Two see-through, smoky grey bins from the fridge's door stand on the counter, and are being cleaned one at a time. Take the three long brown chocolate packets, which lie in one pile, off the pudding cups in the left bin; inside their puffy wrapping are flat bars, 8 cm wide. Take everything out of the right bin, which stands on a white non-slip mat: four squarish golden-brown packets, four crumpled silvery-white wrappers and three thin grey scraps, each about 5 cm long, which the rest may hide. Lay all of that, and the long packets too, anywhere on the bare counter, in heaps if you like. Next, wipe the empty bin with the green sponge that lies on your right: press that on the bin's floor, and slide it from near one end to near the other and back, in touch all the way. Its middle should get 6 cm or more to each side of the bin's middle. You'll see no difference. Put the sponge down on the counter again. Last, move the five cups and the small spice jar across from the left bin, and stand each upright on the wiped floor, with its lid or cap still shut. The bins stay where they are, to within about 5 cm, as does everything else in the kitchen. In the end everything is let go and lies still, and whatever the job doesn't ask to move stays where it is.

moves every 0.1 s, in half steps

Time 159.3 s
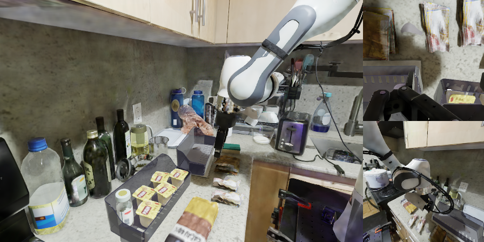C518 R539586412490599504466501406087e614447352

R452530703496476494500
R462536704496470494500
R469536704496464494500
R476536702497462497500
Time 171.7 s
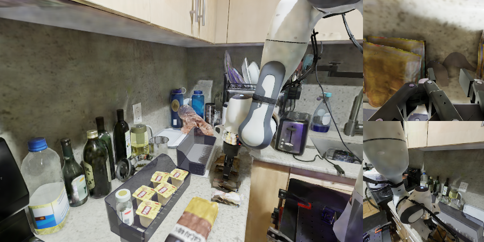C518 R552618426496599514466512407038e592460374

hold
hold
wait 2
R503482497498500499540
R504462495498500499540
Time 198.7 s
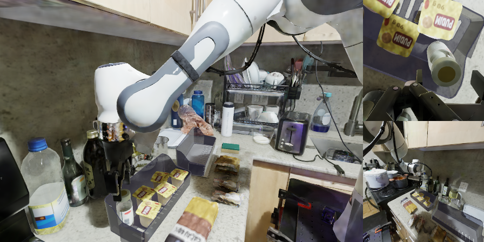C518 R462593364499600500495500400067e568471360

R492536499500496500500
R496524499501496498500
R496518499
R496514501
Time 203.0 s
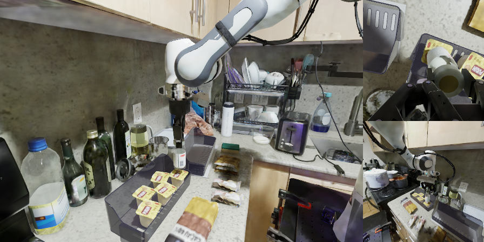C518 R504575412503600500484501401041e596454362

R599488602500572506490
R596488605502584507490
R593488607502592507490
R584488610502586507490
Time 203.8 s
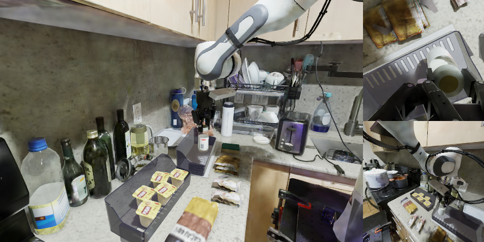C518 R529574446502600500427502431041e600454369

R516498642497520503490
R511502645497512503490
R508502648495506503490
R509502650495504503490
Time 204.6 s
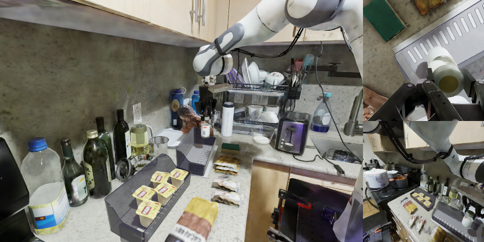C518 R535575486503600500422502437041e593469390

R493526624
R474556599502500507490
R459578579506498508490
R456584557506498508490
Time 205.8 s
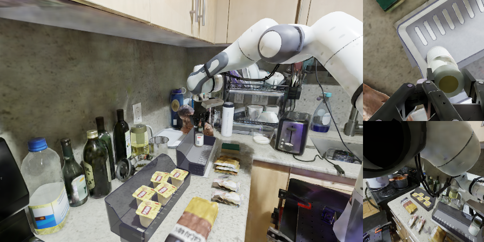C518 R530596502503600501423502436041e585489403

R497506501
R499506502498502506490
R499506502
R499506502
R499506502
R499506502498502506514
R499506502499502504513
R499506502499500504513
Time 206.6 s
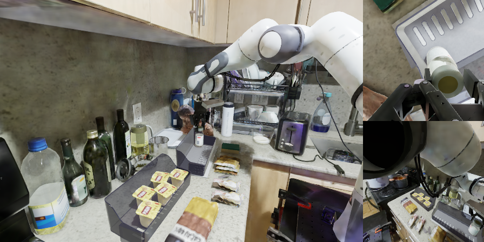C518 R530597501501600500422501437051e585489404

R499502502499500502507
R498496506
R500492506
R498492506
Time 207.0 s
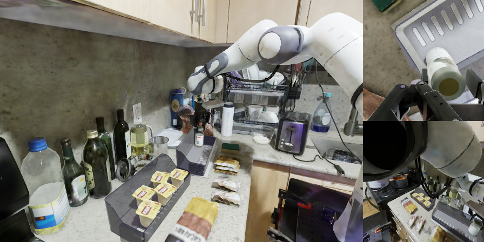C518 R530598502501600499422500437055e585490404

R499494504
R499496502
hold
hold
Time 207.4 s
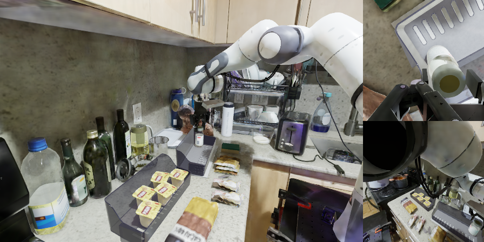C518 R530597502500600500422500437055e586489404

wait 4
R503480497
R506462496
R516442490
R528428486
R537430466501498498529
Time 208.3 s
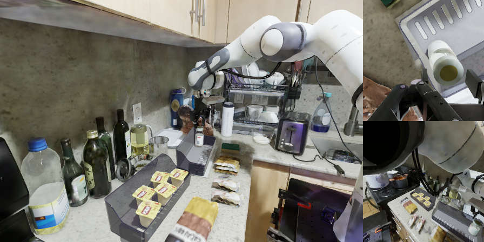C518 R530591504499600501422500437056e587487403

R541440446502496501529
R517462403504490499526
R492478371504486501517
R468494336504482499508
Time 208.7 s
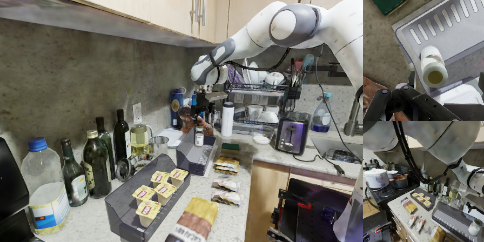C518 R529585494496600502425499434084e589477396

R455500317505480497500
R454502308505482497500
R456502307505484497500
R462502309505486497500
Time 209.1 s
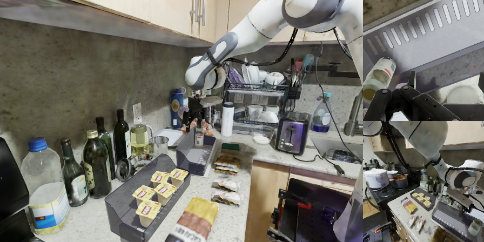C518 R517587469495600502434499425084e589468385

R465502312505486497500
R469504313503486497500
R468504315503486497500
R468506317503486497500
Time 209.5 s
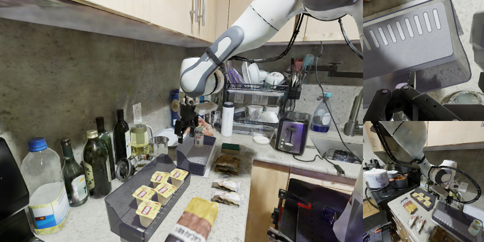C518 R509588445495600502441499419084e589462376

R467506319503488497500
R466508322503490497500
R463510326501492496500
R463514338
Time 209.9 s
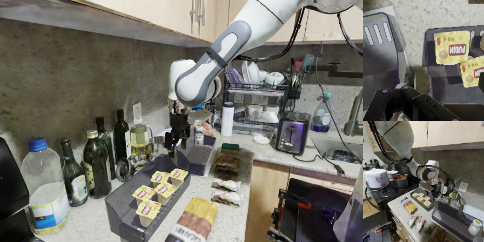C518 R499591414496600500449498414084e588459368

R461516348
R468516374504504495500
R476514395504506495500
R486514426504506495500
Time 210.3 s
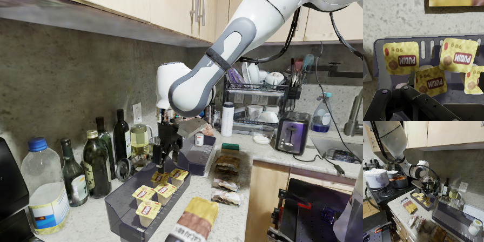C518 R492592395497600499451498413084e585459363

R496514448502506494500
R504514470502506494500
R510514482502506494500
R511510491502506494500
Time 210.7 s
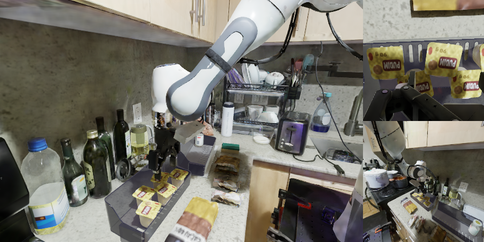C518 R491593388498600499451498413084e584459361

R512508496504506495500
R512506496504506495500
R509506497504506495500
R509506497504506495500
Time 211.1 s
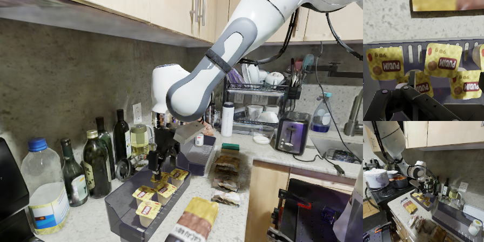C518 R491594388499600499450498413084e584459361

R511506497502504494500
R511506497501504496500
R509504499
R508502502
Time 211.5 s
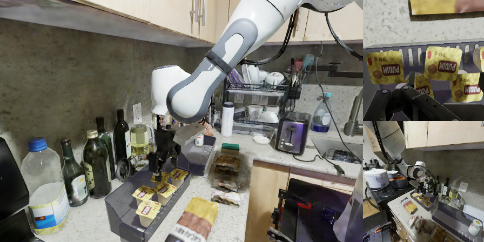C518 R491594387500600500448500414084e584459361

R505500504
R503498503
hold
hold
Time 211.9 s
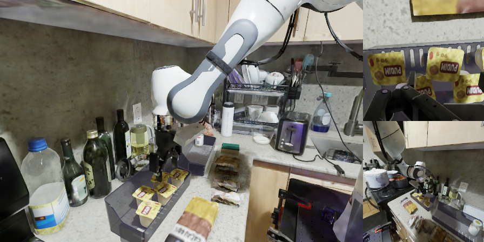C518 R492595388500600500448500414084e583459361

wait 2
R490514499501498503500
R481532500503496505500
R475558500504496508500
R470580503503496509500
R473588504501498509500
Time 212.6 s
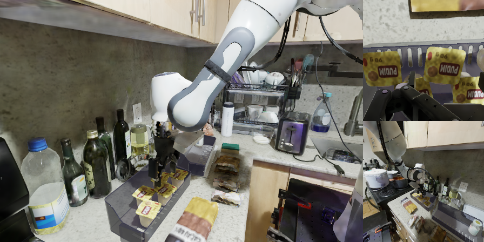C518 R490601387499600501450501413084e580462362

R478586503502498507500
R484568503501500504500
R487552502
R489534501499502502500
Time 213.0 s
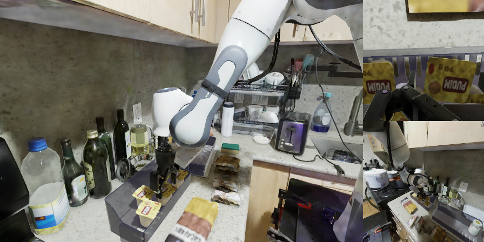C518 R491610387499600501451501413084e575466364

R494522500498502499500
R493512502498500499460
R493504502498500499460
R493502502498500499460
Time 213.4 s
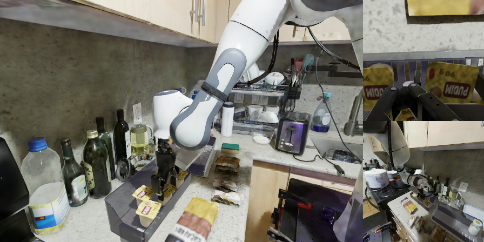C518 R492612387500600501451501413066e575466365

R493502502498500499460
R493502502498500499460
R493504502498500499460
R493504502498500499460
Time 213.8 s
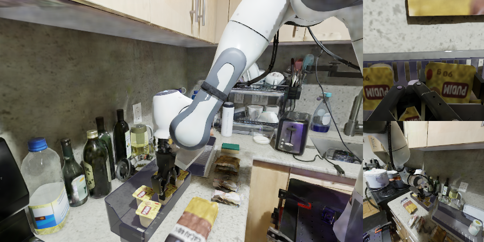C518 R492612387501600501451501413060e575466365

R493504502498500499460
R492504499
R494504500
R496504499
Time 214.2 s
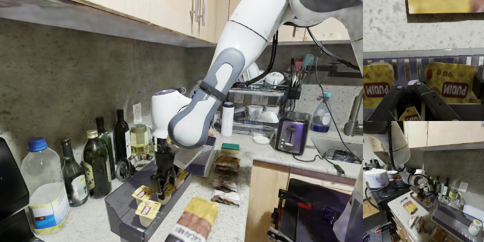C518 R491611387501600501450501413060e574467365

R499504497
R499504497
R499504497
R499504497
R501504498
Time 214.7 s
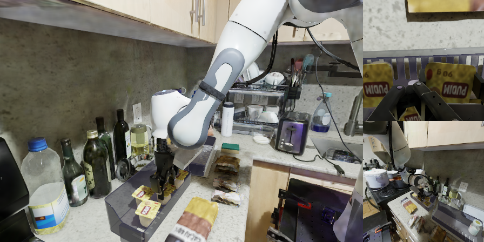C518 R491612387501600500450501413060e574467365

R501504498
R501504498
hold
R503484499
R504466499
R507424498499500497490
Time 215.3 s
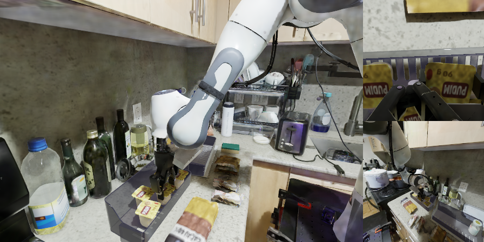C518 R491611387501600499450500413060e575466365

R511382499
R514346502
R521326507503498499490
R536350533
